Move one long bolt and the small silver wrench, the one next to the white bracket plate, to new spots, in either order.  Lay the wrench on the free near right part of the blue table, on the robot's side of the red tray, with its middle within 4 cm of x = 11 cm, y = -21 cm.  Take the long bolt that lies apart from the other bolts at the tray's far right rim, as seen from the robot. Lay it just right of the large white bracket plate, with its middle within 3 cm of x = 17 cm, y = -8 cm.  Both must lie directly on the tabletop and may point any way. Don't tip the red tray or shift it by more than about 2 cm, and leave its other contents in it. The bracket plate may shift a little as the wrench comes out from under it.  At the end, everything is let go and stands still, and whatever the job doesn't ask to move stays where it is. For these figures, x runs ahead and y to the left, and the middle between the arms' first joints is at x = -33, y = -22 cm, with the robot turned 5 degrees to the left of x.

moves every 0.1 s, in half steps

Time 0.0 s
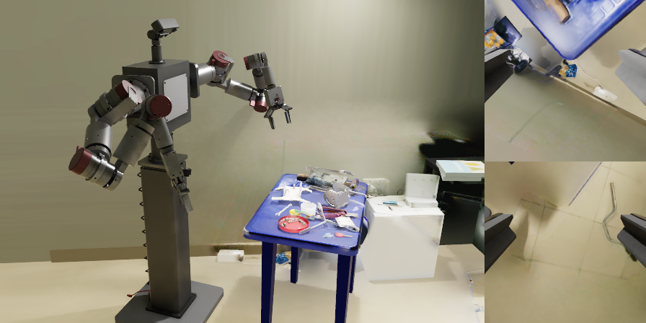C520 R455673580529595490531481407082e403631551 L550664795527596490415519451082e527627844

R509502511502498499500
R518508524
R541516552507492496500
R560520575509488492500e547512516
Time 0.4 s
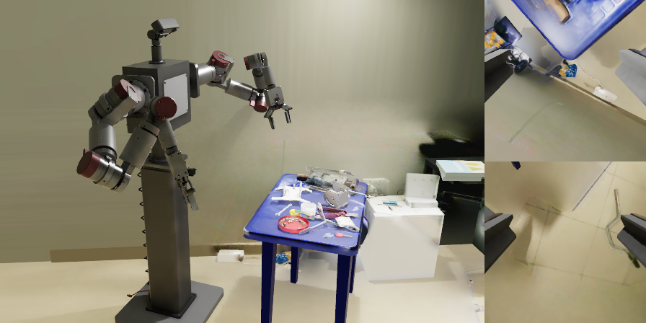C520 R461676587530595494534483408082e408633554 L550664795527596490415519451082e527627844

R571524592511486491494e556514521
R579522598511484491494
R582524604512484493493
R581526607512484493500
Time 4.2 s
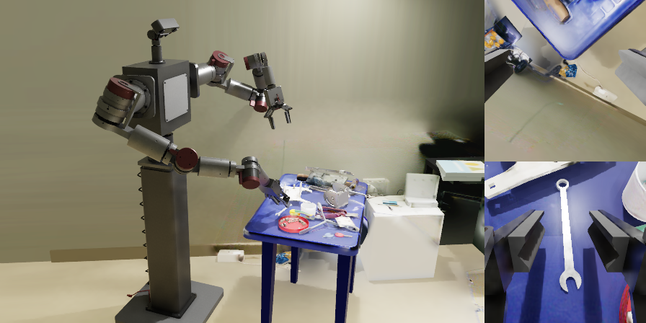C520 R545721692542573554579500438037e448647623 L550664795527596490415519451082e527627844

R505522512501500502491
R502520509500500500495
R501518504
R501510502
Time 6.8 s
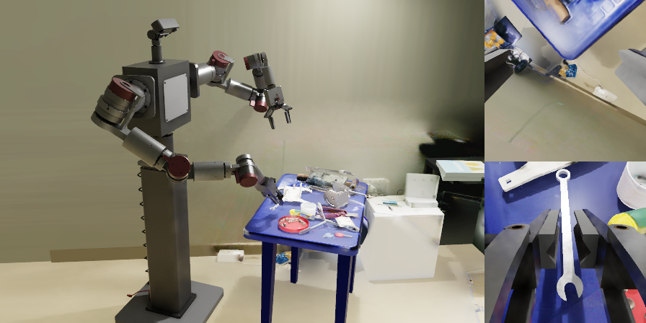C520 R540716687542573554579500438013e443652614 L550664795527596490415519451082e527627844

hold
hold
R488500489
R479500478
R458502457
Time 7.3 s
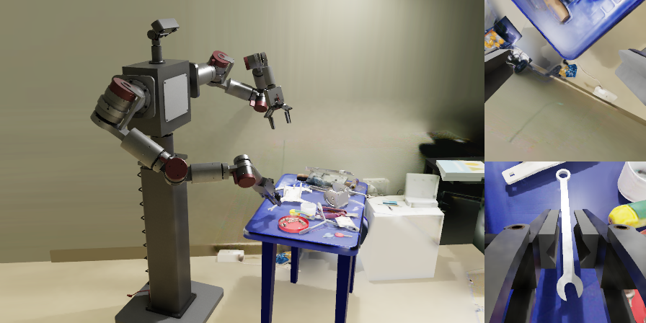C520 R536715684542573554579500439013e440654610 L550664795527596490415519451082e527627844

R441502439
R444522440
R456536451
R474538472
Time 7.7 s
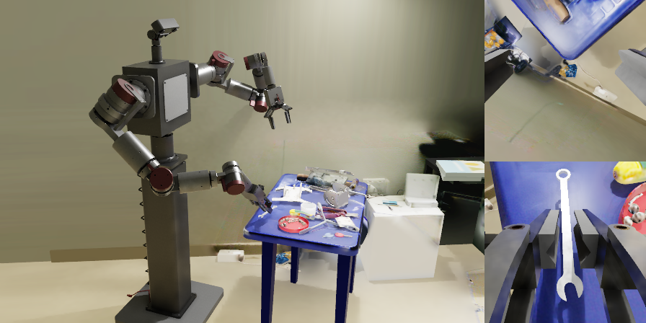C520 R527720674542573554579500439013e431659602 L550664795527596490415519451082e527627844

R486534486
R495524497
R497518500
R500510500500500500516
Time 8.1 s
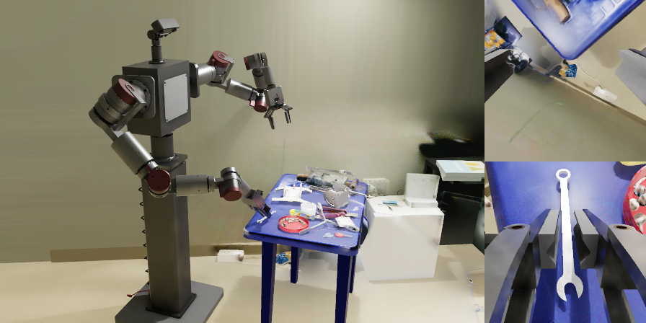C520 R526724672542573554579500438013e429660601 L550664795527596490415519451082e527627844

R500504500500500500516
R500500500500500500513
hold
hold
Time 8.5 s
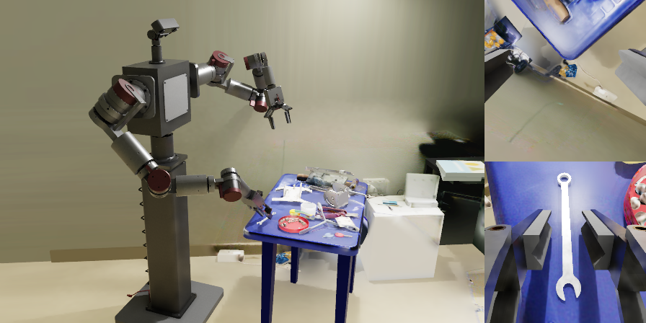C520 R526724672542573554579500439027e429660601 L550664795527596490415519451082e527627844

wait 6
R502486499
R503472497
R517454483498508501500
R530442470498514501500
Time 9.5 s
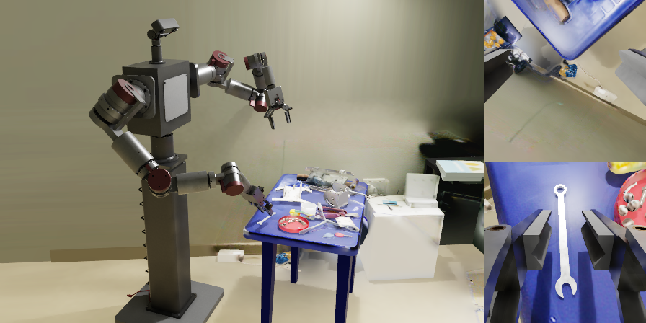C520 R527718671543574552576501435027e430659600 L550664795527596490415519451082e527627844

R545458457497528503500
R551480449495544507500
R553490448492546506500
R553490451493542504500
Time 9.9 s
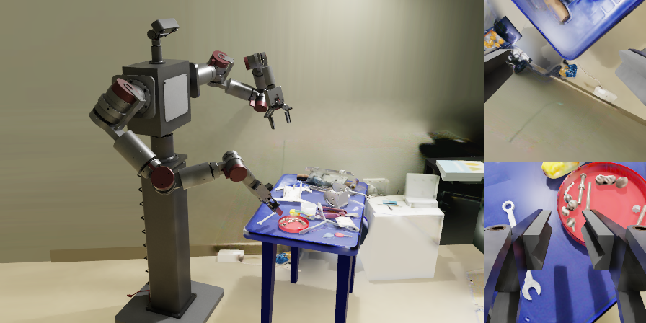C520 R538714660553578535552502415027e434656602 L550664795527596490415519451082e527627844

R553492451494542505506
R553492451495542507506
R552494454494542505505
R549496456494542505500
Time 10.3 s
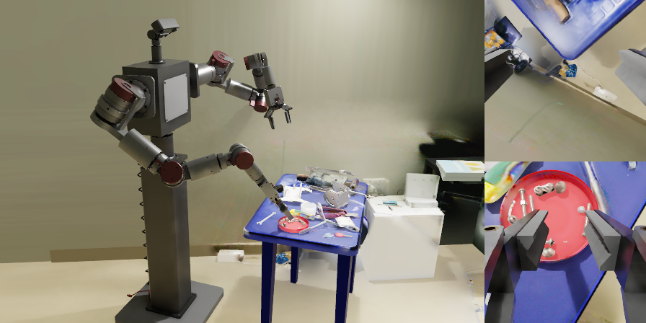C520 R548713649557581514522501402032e440653608 L550664795527596490415519451082e527627844

R533508475495526504500
R519520492498508501500
R507528496
R502528499
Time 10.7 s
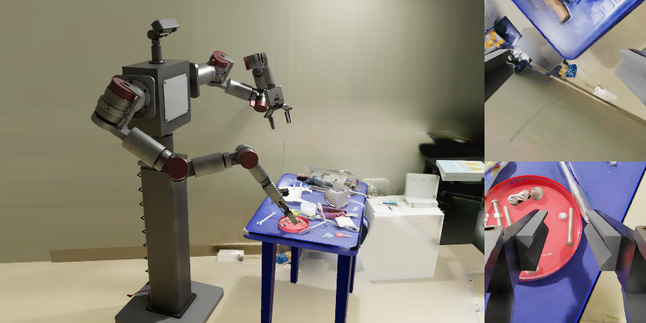C520 R552717646557582508514500401033e444651612 L550664795527596490415519451082e527627844

R500516500
R498504501
hold
hold
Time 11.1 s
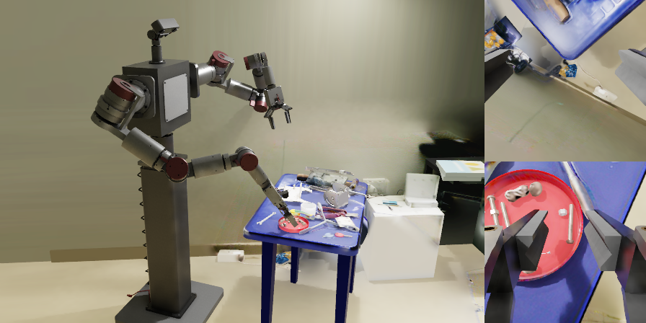C520 R552718646557582508514500401033e443651613 L550664795527596490415519451082e527627844

R508510506500504500485
R516520513500508500485
R512522514500504500486
R507516512499502498495
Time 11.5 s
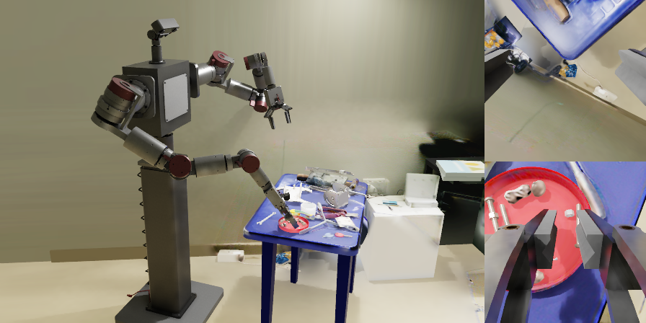C520 R554722648557582506510500401016e444650616 L550664795527596490415519451082e527627844

R504514505
R501514504
R499508508
R497504515
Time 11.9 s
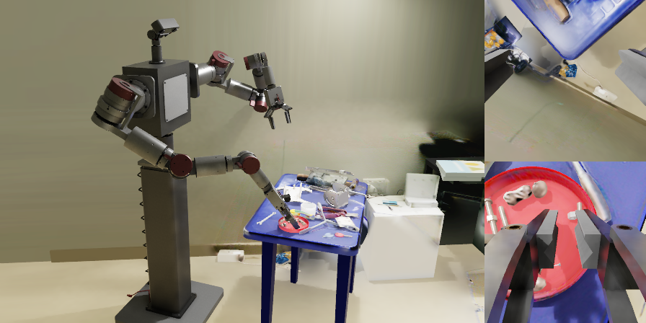C520 R555724649558581506510500400015e445650618 L550664795527596490415519451082e527627844

R498500520
R497500521
R497492513
R498484504
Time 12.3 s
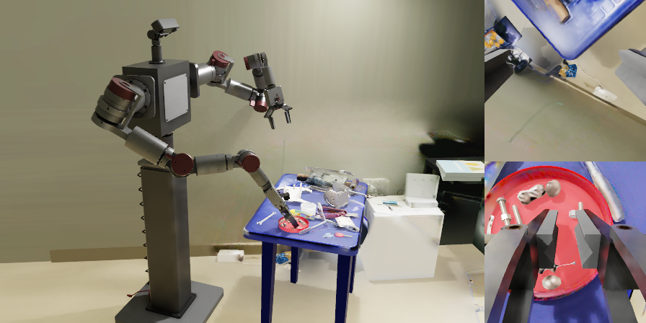C520 R554724652557582506510500400015e445650619 L550664795527596490415519451082e527627844

R503490487e495502504
R504496476e493504498
R499508483
R501512492
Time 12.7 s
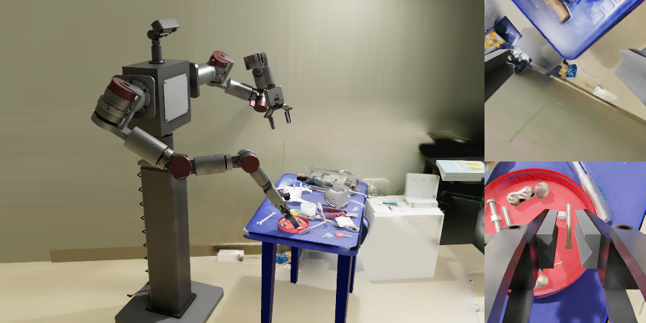C520 R554723649557582505510500400015e444650619 L550664795527596490415519451082e527627844

R500508497
hold
hold
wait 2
R502504499
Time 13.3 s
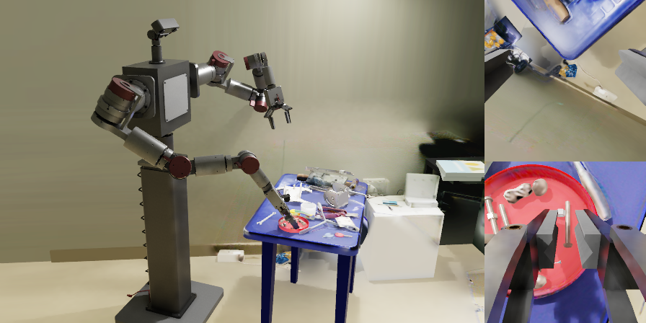C520 R554724649557582505510500400015e444650619 L550664795527596490415519451082e527627844

R503508497
R503506497500500500485
R500502500500500500485
R500500500500500500495
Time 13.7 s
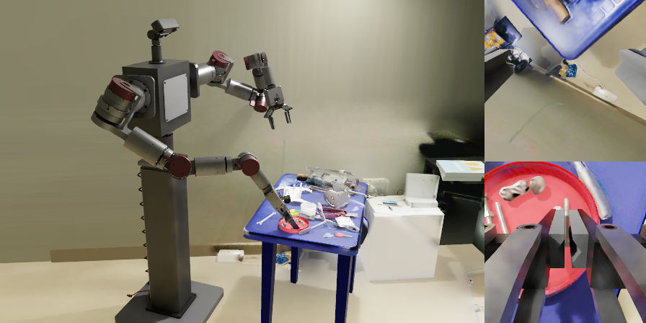C520 R554725648557582505510500400004e444650619 L550664795527596490415519451082e527627844

hold
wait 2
R500488500
R500476500
R501460507
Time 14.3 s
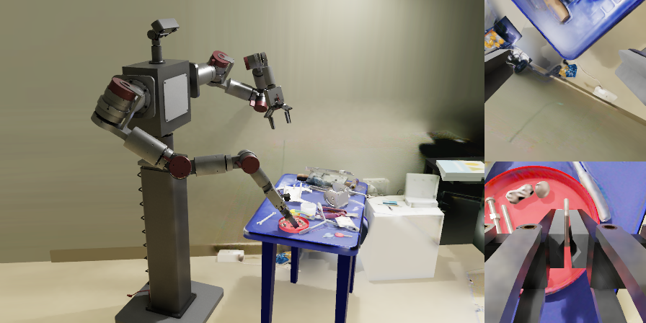C520 R554722649557582506510500401004e444650619 L550664795527596490415519451082e527627844

R500448513
R501456517
R501470517
R501486510
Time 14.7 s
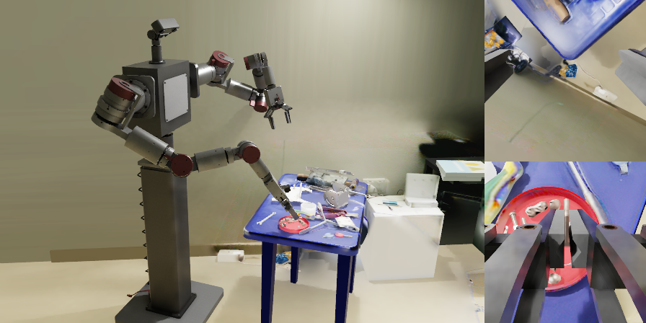C520 R554715652557582505510500400004e446649619 L550664795527596490415519451082e527627844

R501496504
hold
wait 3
R499500511500498500497
R499498524500496500497
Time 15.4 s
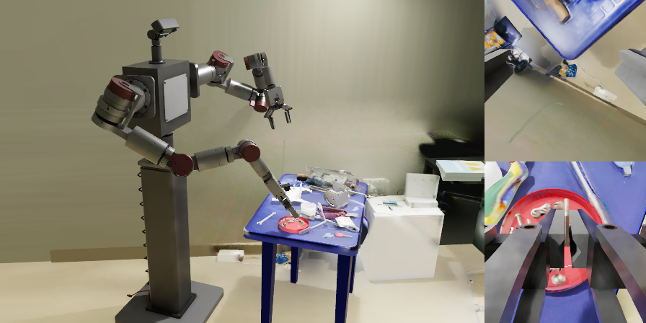C520 R554714653557582506510500401004e446649620 L550664795527596490415519451082e527627844

R495498554502490499497
R492496577502486496497
R490496594502484496497
R489498606500480497497
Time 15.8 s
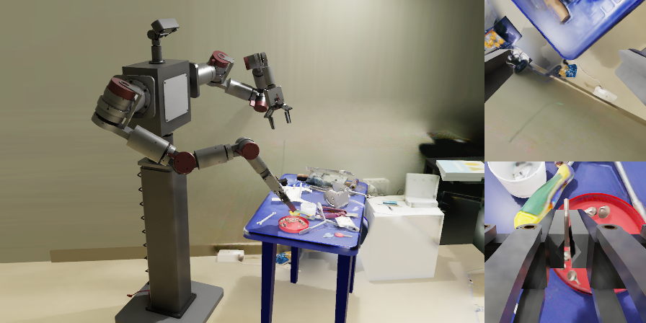C520 R553714669558581512520500402004e446648626 L550664795527596490415519451082e527627844

R489498608500480497497
R490494610502480496497
R490506594502484496497
R492518577502488499497
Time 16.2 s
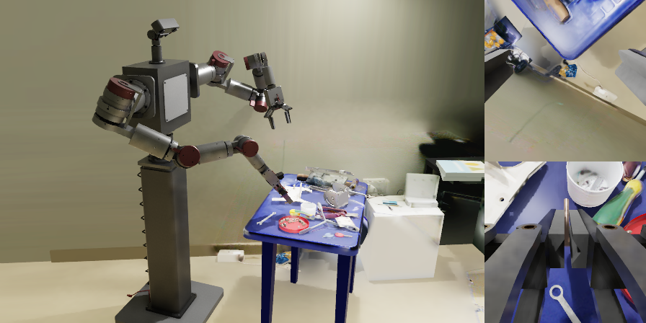C520 R551715689558579520532500405004e446645635 L550664795527596490415519451082e527627844

R494534555500492500497
R495540541
R496534524
R497524513
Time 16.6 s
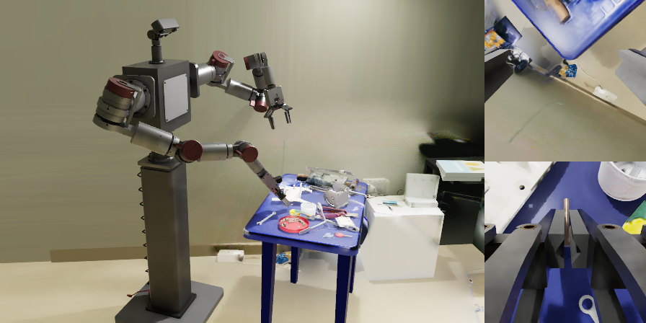C520 R550722696557579521535500406004e447643641 L550664795527596490415519451082e527627844

R499516506
R500514503
R501508502
hold
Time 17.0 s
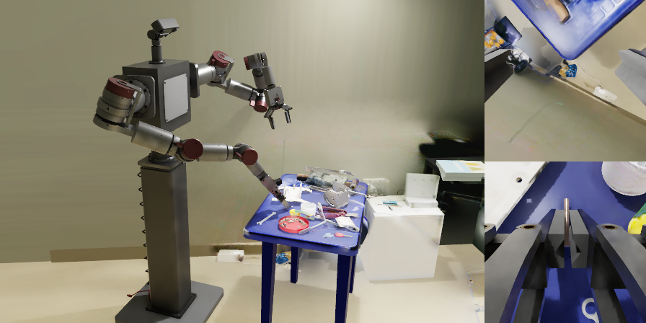C520 R550725696557579521535500406004e447642642 L550664795527596490415519451082e527627844

hold
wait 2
R500498500500500500514
R498500501500500500513
R500500500500500500510
